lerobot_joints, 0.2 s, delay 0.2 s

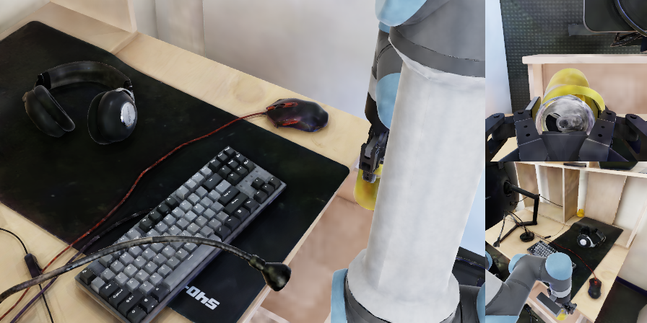R joints -248 -80 134 -144 -90 113, 272 -324 52, 0 0 -100, 3 100 0, 60. Camera 88 448 852, 35 -60 -72, -86 -50 0
{"j1.pos": -248.4, "j2.pos": -80.1, "j3.pos": 134.4, "j4.pos": -144.3, "j5.pos": -90.2, "j6.pos": 113.5, "grip.pos": 70}

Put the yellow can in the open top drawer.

{"j1.pos": -248.3, "j2.pos": -74.4, "j3.pos": 135.9, "j4.pos": -151.3, "j5.pos": -90.2, "j6.pos": 113.5, "grip.pos": 70}
